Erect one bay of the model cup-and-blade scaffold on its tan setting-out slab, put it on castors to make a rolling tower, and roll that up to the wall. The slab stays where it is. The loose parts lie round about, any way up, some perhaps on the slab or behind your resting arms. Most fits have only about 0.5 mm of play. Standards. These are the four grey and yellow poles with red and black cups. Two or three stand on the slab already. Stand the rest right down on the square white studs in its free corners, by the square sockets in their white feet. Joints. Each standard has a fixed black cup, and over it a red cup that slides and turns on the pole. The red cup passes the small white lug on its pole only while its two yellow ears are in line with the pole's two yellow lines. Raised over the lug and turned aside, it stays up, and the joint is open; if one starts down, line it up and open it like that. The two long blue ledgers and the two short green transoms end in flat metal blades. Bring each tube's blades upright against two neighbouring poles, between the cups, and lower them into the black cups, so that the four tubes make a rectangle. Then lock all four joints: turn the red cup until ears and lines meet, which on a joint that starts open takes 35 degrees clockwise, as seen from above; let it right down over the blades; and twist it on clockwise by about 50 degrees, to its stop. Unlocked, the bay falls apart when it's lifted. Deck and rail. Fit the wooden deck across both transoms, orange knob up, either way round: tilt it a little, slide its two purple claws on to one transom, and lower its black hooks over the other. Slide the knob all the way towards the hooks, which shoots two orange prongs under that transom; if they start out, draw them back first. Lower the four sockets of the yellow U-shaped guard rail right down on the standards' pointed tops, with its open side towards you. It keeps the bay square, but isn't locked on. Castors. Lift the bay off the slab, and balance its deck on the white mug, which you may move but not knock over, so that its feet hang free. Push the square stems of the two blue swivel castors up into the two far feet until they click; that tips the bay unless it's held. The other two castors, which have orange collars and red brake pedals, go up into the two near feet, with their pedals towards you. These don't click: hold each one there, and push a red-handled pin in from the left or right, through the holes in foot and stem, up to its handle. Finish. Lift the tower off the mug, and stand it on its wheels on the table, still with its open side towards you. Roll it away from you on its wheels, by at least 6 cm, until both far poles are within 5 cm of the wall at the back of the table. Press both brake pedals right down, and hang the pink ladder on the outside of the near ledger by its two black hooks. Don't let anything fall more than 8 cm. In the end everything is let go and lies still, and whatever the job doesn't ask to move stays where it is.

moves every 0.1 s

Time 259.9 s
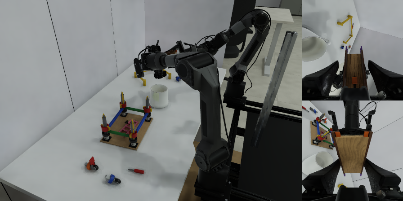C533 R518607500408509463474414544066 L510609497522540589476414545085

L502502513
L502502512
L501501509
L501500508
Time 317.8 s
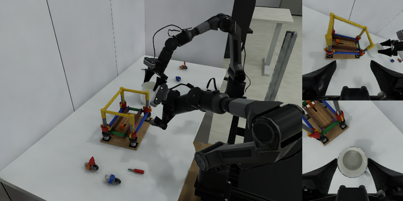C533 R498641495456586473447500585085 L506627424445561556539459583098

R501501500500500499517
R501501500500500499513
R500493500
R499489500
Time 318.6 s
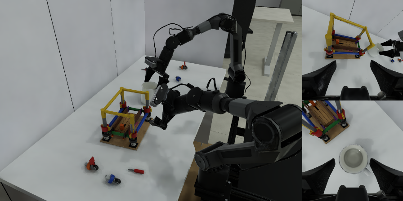C533 R501639496458587473447501585099 L506627424445561556539459583098

R520457514
R514469510
R507483505
R501494501
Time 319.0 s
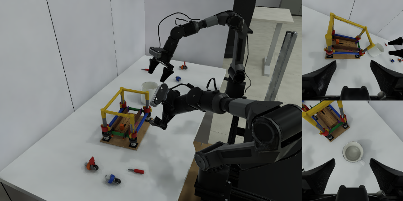C533 R505630499458587473447500585099 L506627424445561556539459583098

R499498500
R499498501
R499498501
R499498501
R499498500
R499498500
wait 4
R504485510502502501500 L489485498501499505494
R508470520503505503500 L478470496502498511494
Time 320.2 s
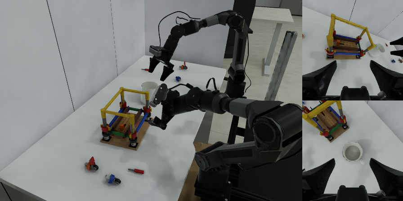C533 R506627500457586474448500586099 L504627423443561555538460583095

R496476527506510506460 L467465494502499518488
R483491530509513508460 L462467494502500522488
R481503522508511507460 L471476496501501518488
R474505522508511510470 L474480494500502519488
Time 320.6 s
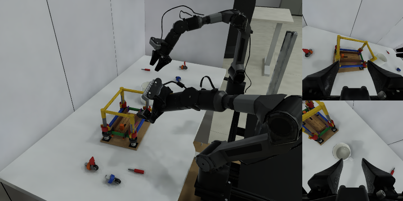C533 R502621509447584488460488591046 L493618421431548555543466584078

R468507522508512512483 L472483491497503521488
R475509516506509509495 L479488492497503516488
R472507513505507512500 L482492490494506517488
R467504511506506515500 L482494486491508518488
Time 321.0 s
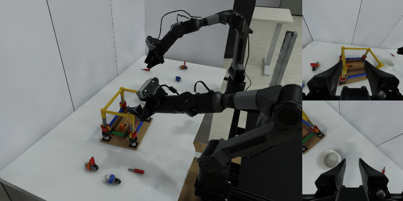C533 R493621516435576500473477594036 L485614417424535554550479584060

R460500505504505520500 L488503482489512518488
R457498499503502522500 L496510481487515516488
R462497488500497521500 L511519482489518509488
R468498479498493519500 L522525484491520504488
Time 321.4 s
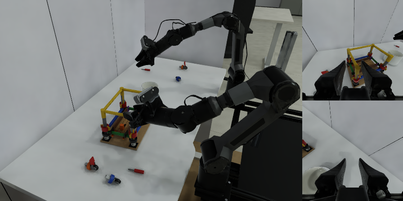C533 R480619518419559505483468593036 L483618409427531560563499577041

R476500477497492515500 L525525489494518500491
R482502473495491512500 L519531496497513500500
R486504471495489510500 L511537500498508500500
R488505468494488509500 L506542501499504501500
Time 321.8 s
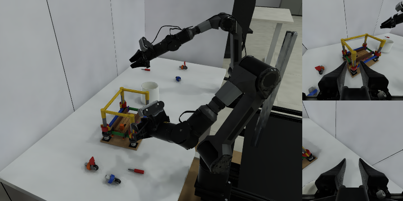C533 R474618512411546497481470593036 L489629407437535569574500567035

R492506473495489506500 L502528499
R495509465493486504500 L500512499
R497511457491483504500 L499502499
R499512463492486503500
